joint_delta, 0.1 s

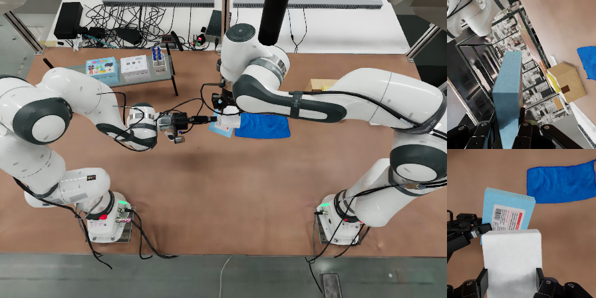R joints 56 2 6 -99 -1 103 66, 275 -15 401, 0 2 -100, -8 -100 -2, 59. L joints 11 7 -48 -150 -126 110 -79, 328 50 268, 9 -100 0, 44 4 -90, 27. Camera -204 25 1159, 40 -2 -91, 1 -100 2

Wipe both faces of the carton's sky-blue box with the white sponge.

R505527503498494516576461 L515511490503507502246474
